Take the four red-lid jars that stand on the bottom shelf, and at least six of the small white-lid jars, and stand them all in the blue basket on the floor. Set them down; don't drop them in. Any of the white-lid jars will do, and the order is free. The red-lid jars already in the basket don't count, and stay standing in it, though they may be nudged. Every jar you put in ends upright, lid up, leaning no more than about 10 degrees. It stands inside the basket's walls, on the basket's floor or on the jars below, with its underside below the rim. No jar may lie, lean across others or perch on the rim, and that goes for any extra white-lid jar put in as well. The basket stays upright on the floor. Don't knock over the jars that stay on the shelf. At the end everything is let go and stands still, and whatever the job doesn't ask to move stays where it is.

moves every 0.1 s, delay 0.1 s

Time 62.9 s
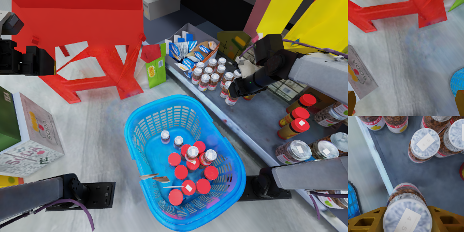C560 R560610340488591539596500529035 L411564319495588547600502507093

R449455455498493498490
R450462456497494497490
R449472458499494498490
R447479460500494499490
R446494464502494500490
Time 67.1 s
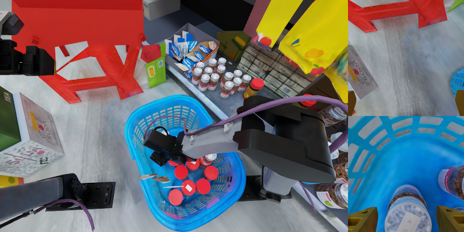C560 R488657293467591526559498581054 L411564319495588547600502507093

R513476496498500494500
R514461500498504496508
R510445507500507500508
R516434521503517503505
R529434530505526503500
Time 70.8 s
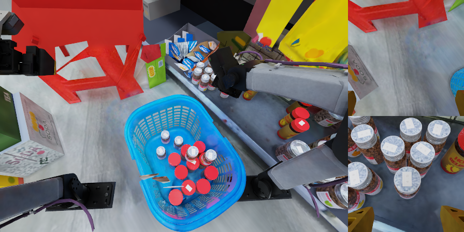C560 R562616354541570558583499444062 L411564319495588547600502507093

hold
hold
hold
hold
hold
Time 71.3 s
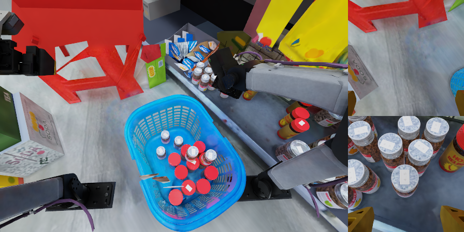C560 R562617353541571557583498444062 L411564319495588547600502507093

R502505511502499501500
R504511520504498502500
R506517525504498502500
R506520525504498502500
R504517523503498502500
R504515521504498502500
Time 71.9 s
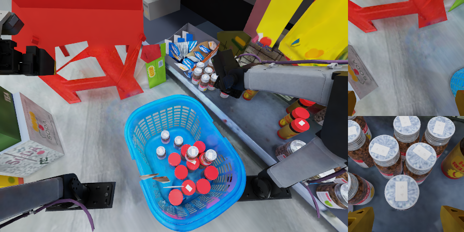C560 R566624359542571556582496443062 L411564319495588547600502507093

R504512518503498502500
R504511515503499501500
R501507511503499501500
R498503508503499501500
R496500507504499502500
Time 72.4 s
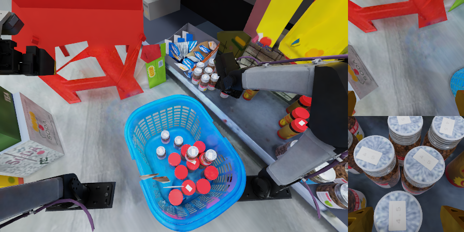C560 R569628362543572555582495443062 L411564319495588547600502507093

R496499506504499502500
R496499506503499502500
R497500505503499502500
R497500504502499501500
R498500503
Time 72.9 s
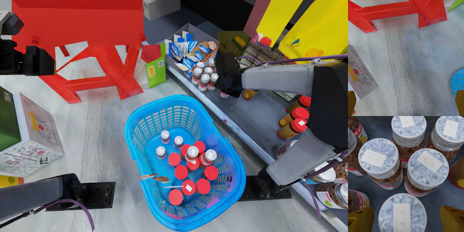C560 R568628363541571557582498443062 L411564319495588547600502507093

R499500502
hold
hold
hold
hold
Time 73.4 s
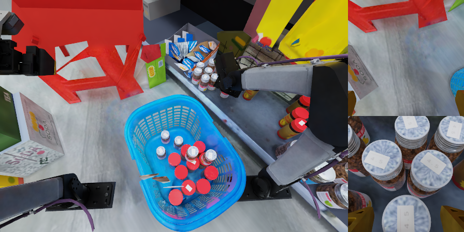C560 R568628364541571558583498444062 L411564319495588547600502507093

R500500500500500500460
R500500500500500500460
R500500500500500500460
R500500499500500500467
R501500497499500500467
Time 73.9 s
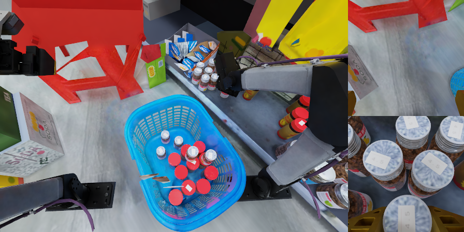C560 R568628364541571558583499444034 L411564319495588547600502507093

R502501496498500499467
R499494493
R497487490497501499490
R494479491498500499490
R493470494500501500490
R493471495
R494472498504501501490
R496473501505501502490
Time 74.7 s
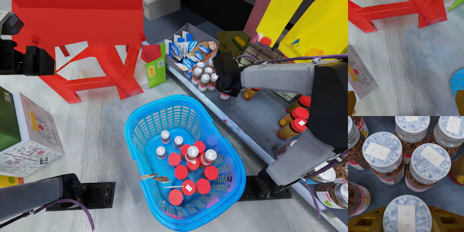C560 R567627361542573554583494445034 L411564319495588547600502507093

R497473503506502502490
R497473503506502502490
R497473504507502502490
R497475504507501502490
R498484503505501501490
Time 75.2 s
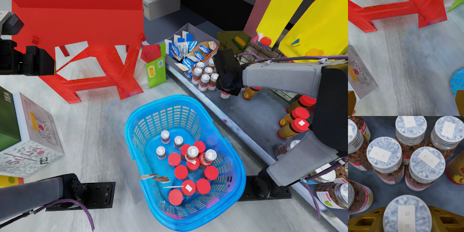C560 R566622362540572557583498444034 L411564319495588547600502507093

R500494501
hold
R502503500
R501503500
R501503501
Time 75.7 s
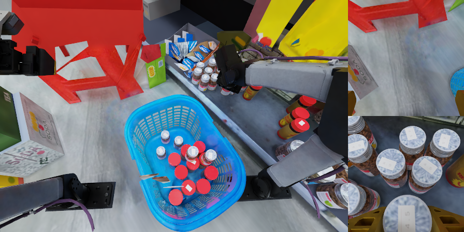C560 R566620362541571558582499443034 L411564319495588547600502507093

R500503501
R500503501
R500503501
R500503501
R500503501
R500503500
R500503500
R500503500
R500503500
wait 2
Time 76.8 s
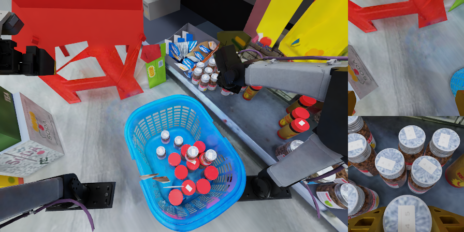C560 R566620362541571557582498443034 L411564319495588547600502507093

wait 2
R493490495498493499490
R487481489497487499490
R475472478497476499490
R466463468497468501490
R462460457497461501490
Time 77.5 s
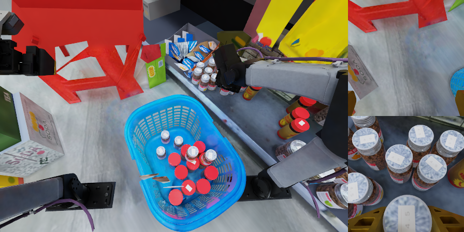C560 R561614359533571563590497457035 L411564319495588547600502507093

R462466452496458500490
R462474449494457499490
R462479448493457499490
R461481448494457499490
R461482448495458500490
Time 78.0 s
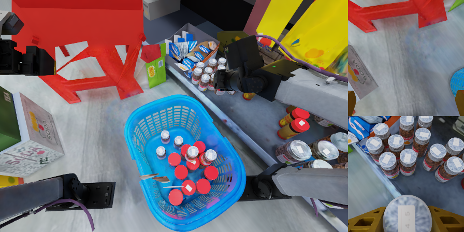C560 R547598344500570571600497503035 L411564319495588547600502507093

R461486448496459500490
R460489450496460501490
R458493449497459501490
R456495448498458502490
R454499446499458503490
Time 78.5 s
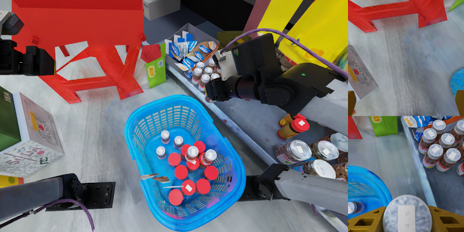C560 R532592329470571564589496546035 L411564319495588547600502507093

R455503446500458503490
R456509445500458503490
R456511446500457504490
R455512446501457505490
R454510447502456507490
